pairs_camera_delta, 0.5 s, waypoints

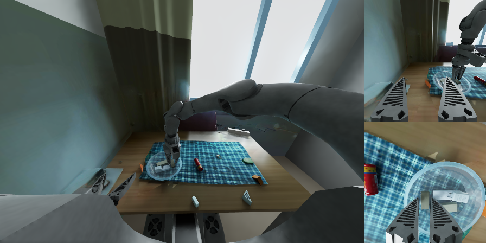R -65 275 694, -3 85 53, -94 15 -29, 34. L -277 241 452, -3 -23 97, 100 -1 2, 118. Base. Camera 586, 1 -89 -45

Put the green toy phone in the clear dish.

R: position x=+3 y=-19 z=-10 rotation rx=+0.1 ry=+0.2 rz=-0.2 grip=+2 | L: position x=+0 y=+0 z=+0 | base forward=+0 left=+0 turn_left=+0.0
